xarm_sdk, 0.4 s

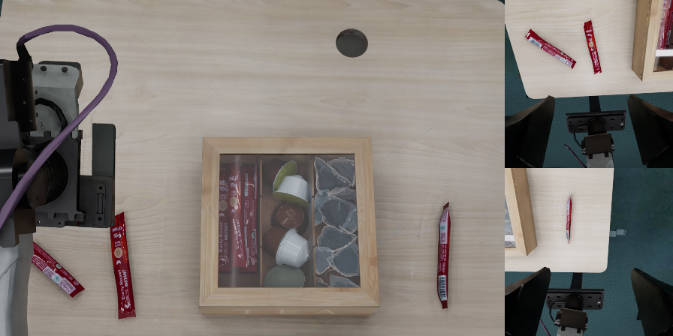R 271 -275 308, 48 -1 -88, 2 -100 2, 87. L 269 252 278, 38 -3 -92, -3 -100 2, 81. Camera 48 45 1058, 32 1 -95, 3 -100 0
right.set_servo_cartesian([271.4, -274.9, 307.8, 178.7, -28.4, 1.9])
right.set_gripper_position(850)
left.set_servo_cartesian([269.1, 251.5, 278.0, 178.7, -22.6, -1.3])
left.set_gripper_position(788)

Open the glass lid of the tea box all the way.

right.set_servo_cartesian([272.0, -257.9, 305.4, 171.6, -37.5, 18.8])
right.set_gripper_position(793)
left.set_servo_cartesian([260.9, 207.9, 238.3, 179.1, -26.0, 0.8])
left.set_gripper_position(626)
